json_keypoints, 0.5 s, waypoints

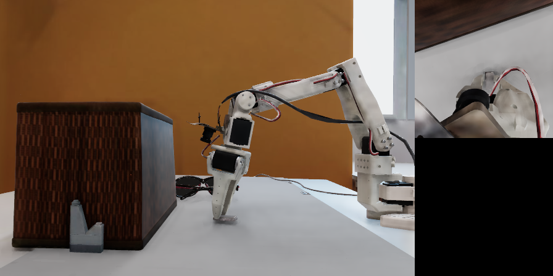R 257 65 19, 16 3 -99, -26 -96 -7, 14. Camera 233 565 112, 9 -100 1, -100 -8 2
{"arm": {"points": [237.6, 61.6, 137.2, 261.5, 81.1, 20.0, 252.5, 48.4, 17.6]}}

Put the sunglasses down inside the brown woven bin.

{"arm": {"points": [239.0, 61.9, 136.4, 264.5, 87.6, 19.6, 252.3, 42.6, 16.4]}}
